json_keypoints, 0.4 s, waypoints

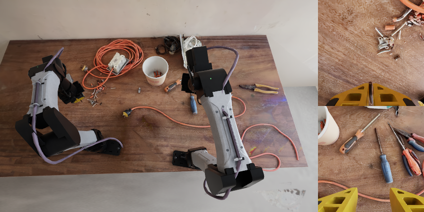R 276 -156 253, 45 -1 -89, 1 -100 1, 33. L 193 355 122, 3 2 -100, 69 -72 1, 3. Camera -46 -70 826, 35 5 -94, 16 -99 0
{"right": {"points": [222.1, -155.4, 360.5, 276.3, -129.5, 253.2, 276.6, -182.6, 253.7]}, "left": {"points": [188.7, 352.9, 242.0, 200.4, 347.0, 122.1, 184.7, 363.3, 121.9]}}

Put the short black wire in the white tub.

{"right": {"points": [222.0, -155.5, 360.5, 276.4, -129.2, 253.4, 276.6, -183.3, 253.8]}, "left": {"points": [276.2, 222.6, 273.2, 295.2, 220.1, 154.3, 284.1, 236.7, 153.8]}}
